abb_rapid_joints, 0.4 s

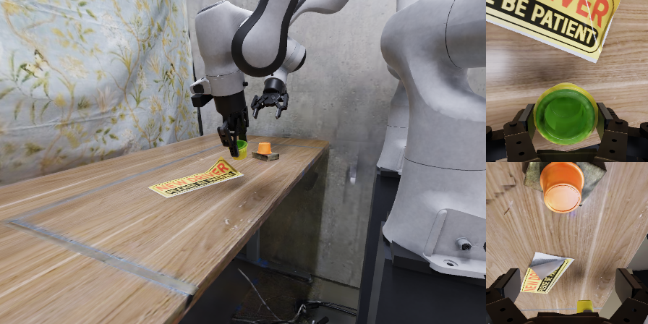R joints -23 7 10 -134 45 120 3, 474 -224 166, -2 65 -76, -100 1 3, 82. L joints 48 3 -60 -149 -37 148 -25, 425 118 116, -1 -36 -93, 1 -93 36, 51. Camera 119 753 254, 41 -88 -25, -91 -42 0
T_ROB_R: MoveAbsJ [-23.0,6.9,10.3,-134.4,45.1,120.3,3.1], vmax, fine, tool0;
T_ROB_R: g_MoveTo 82.2;
T_ROB_L: MoveAbsJ [48.3,2.9,-60.0,-148.8,-36.7,148.4,-25.2], vmax, fine, tool0;
T_ROB_L: g_MoveTo 50.5;

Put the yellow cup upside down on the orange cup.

T_ROB_R: MoveAbsJ [-27.0,10.6,9.3,-130.8,54.2,106.6,-5.8], vmax, fine, tool0;
T_ROB_R: g_MoveTo 82.0;
T_ROB_L: MoveAbsJ [49.6,1.1,-60.7,-144.8,-56.4,137.7,-10.5], vmax, fine, tool0;
T_ROB_L: g_MoveTo 10.6;
